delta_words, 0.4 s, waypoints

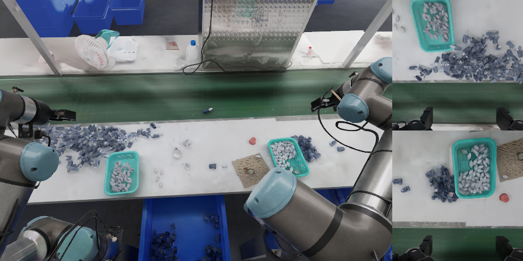R 526 695 557, -1 95 31, -100 1 -5, 88. L -467 618 450, -1 88 48, -100 1 -4, 88. Camera 1047, 1 84 55, 100 -1 0

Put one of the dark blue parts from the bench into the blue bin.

R right 128 down 178 away 54 tipnear 16
